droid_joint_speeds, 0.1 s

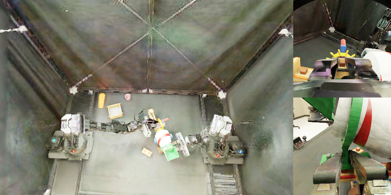R joints -21 16 75 -41 -92 -1, -30 -139 120, -35 94 -1, 94 35 1, 9. L joints 10 14 32 -13 -32 -9, 127 -66 157, 30 -92 -25, -88 -37 30, 12. Camera -219 11 1244, 44 0 -90, 3 -100 2

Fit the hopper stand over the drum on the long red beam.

[0.01, 0.00, -0.01, 0.00, 0.00, 0.00, 1.00, 0.01, 0.00, 0.02, 0.01, -0.01, -0.02, 1.00]
